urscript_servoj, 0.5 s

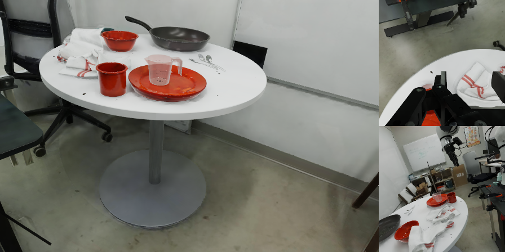R joints -6 -20 -14 -146 8 113 -5, 347 -78 335, -15 28 -95, 29 93 22, 59. Camera 27 -766 361, 69 50 -53, 64 -76 10
servoj([-0.0999, -0.3516, -0.2471, -2.5485, 0.1350, 1.9675, -0.0912])
rq_move(85)

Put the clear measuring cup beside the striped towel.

servoj([-0.0858, -0.0461, -0.2535, -2.3360, 0.1849, 2.0314, -0.1064])
